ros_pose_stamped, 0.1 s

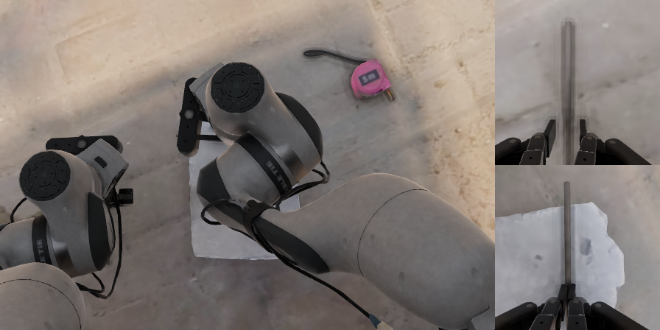R 567 4 87, 0 0 -100, 96 -28 0, 7. L 507 277 22, 0 0 -100, -12 -99 0, 31. Camera 351 31 1180, 16 -3 -99, -17 -99 0
right_pose: {position: {x: 0.5668, y: 0.0045, z: 0.0875}, orientation: {x: 0.801, y: 0.598, z: -0.001, w: 0.002}}
right_gripper: {position: 0.0069}
left_pose: {position: {x: 0.5069, y: 0.2768, z: 0.0217}, orientation: {x: 0.998, y: -0.061, z: 0.000, w: 0.001}}
left_gripper: {position: 0.0309}

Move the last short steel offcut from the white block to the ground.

right_pose: {position: {x: 0.5614, y: -0.0010, z: 0.1259}, orientation: {x: 0.821, y: 0.571, z: -0.004, w: -0.001}}
right_gripper: {position: 0.0000}
left_pose: {position: {x: 0.5059, y: 0.2801, z: 0.0746}, orientation: {x: 0.998, y: -0.061, z: -0.001, w: 0.001}}
left_gripper: {position: 0.0303}
